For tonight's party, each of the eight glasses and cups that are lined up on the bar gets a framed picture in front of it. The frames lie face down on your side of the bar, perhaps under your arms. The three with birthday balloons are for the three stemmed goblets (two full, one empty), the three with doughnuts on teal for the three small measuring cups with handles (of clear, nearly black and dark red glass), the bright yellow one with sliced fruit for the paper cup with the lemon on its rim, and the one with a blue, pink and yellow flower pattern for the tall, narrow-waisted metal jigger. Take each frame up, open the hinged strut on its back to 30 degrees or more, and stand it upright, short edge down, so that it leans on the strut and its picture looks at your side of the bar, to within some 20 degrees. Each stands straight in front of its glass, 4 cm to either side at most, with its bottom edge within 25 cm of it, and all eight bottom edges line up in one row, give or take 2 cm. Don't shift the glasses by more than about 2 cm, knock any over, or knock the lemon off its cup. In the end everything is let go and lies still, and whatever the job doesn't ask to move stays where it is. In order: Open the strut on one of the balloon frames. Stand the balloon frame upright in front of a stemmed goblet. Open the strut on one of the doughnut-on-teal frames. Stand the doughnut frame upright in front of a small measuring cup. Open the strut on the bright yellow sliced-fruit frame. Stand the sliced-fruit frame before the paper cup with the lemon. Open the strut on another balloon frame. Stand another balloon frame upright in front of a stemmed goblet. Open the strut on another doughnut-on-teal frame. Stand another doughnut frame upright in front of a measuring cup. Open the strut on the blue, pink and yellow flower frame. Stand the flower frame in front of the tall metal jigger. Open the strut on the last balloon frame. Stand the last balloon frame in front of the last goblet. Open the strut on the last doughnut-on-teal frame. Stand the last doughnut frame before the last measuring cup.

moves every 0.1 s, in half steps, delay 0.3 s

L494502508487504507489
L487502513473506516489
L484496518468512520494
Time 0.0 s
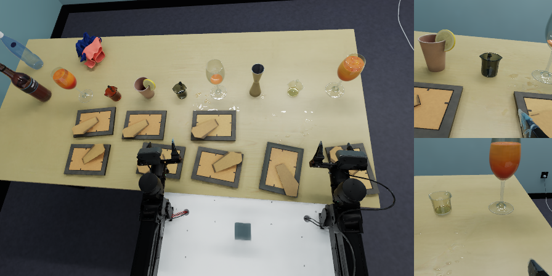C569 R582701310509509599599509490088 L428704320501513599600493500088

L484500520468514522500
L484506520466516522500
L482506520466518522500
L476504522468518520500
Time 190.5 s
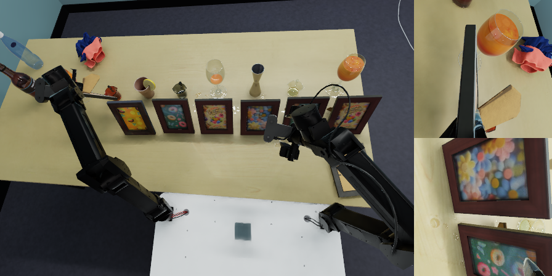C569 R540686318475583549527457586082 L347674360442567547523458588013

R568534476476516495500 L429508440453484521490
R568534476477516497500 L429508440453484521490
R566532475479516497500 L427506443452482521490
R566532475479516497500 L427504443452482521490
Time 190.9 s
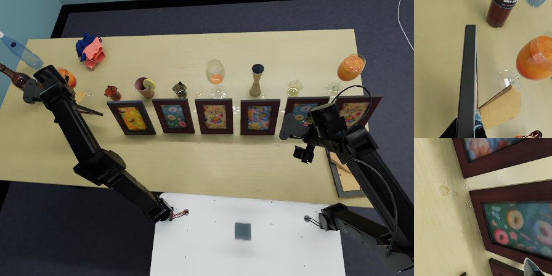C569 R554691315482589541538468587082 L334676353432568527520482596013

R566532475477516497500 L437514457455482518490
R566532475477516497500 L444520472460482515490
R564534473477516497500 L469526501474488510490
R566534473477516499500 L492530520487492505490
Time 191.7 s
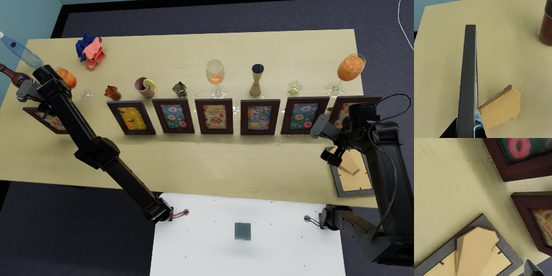C569 R581701308494597522560486579082 L316685351421561497510516598013

R536520479484508500500 L492508483487490507490
R540522479484510500500 L495508487489492507490
R523514484488504501500 L498508484487494505490
R520512487490502500500 L500508484488494503490
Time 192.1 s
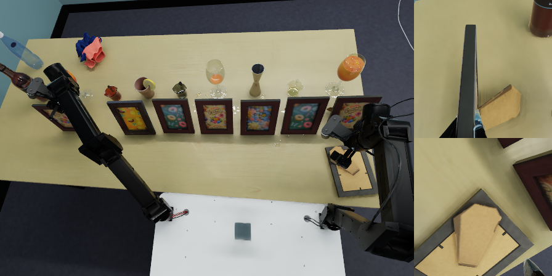C569 R588704306496599515566492574082 L317691356421562497510518598013

R520512487490504500500 L500510482490496500490
R520510487490504500500 L499512480490496500490
R516508488492502500500 L500514482490496500490
R513508487492502500500 L500516482489496498490
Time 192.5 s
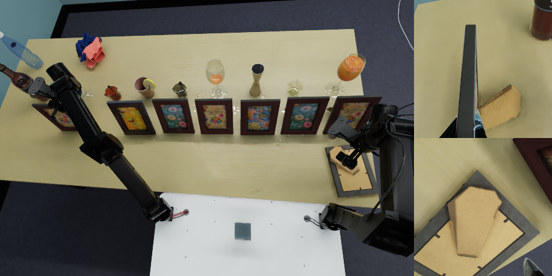C569 R595707304497600509571496570082 L317692357419559495508519598013

R513508487492502502500 L500518482489496498490
R514510489490502502500 L500520482489496498490
R512510489490502502500 L500522482489496496490
R508506490494500501500 L500522482489496496490
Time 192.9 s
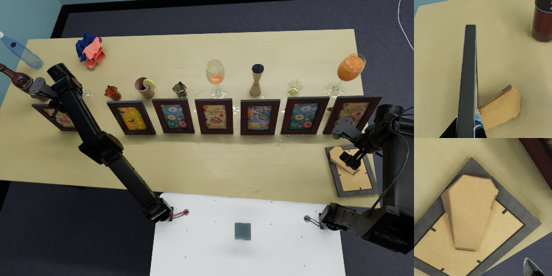C569 R598708303498600506573497568082 L316692357418558495508519598013

R502502491 L502522481489498496490
R498502492 L502520481491498496490
R498502492 L500522482490498494490
R498502492 L500522482488498492490
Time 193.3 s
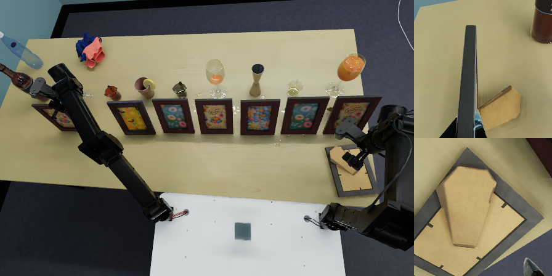C569 R600709302497600504575499566082 L316692357418557495507518598013

R498504492 L502522481488498492490
R499502494 L502520483488498494490
R499502496 L502520483490498494490
L502518483490498494490
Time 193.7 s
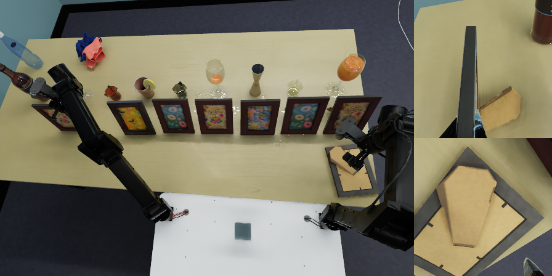C569 R600709302497600504574499567082 L316692357418557495507518598013

L501516485491498496490
L501518485491498496490
L501516487491498496490
L501516487491498496490
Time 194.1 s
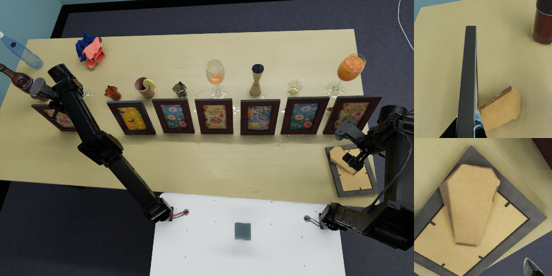C569 R600710301497600503574500567082 L316692357418557495507518598013

L501516487491500496490
L502514489491500496490
L500514492491500496490
L500514492493500495490
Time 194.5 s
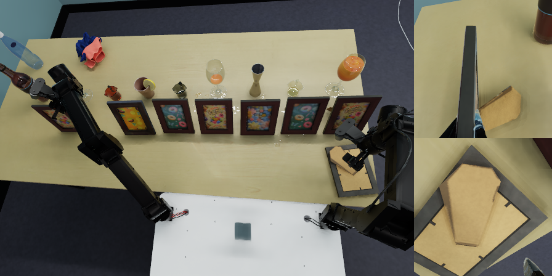C569 R600710301497600503574501567082 L316692356418557495506518598013

L500514492493500495490
L501514494493500497490
L501514494495500497490
L501512494495500497490
